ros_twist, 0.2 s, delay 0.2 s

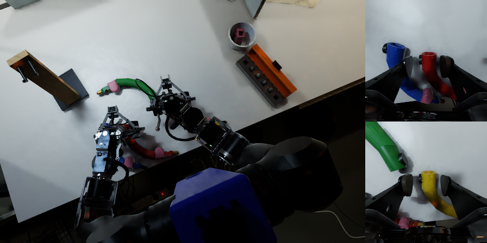R 303 -37 23, 26 -5 -96, -19 -98 -1, 62. L 284 158 21, 25 -7 -97, -25 -97 1, 60. Camera 93 12 919, 14 -6 -99, -41 -91 0

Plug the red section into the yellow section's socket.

right_twist: {linear: {x: -0.001, y: -0.005, z: -0.001}, angular: {x: 0.00, y: 0.00, z: 0.00}}
right_gripper: {position: 0.003}
left_twist: {linear: {x: -0.004, y: -0.009, z: 0.001}, angular: {x: 0.01, y: -0.04, z: -0.04}}
left_gripper: {position: 0.003}
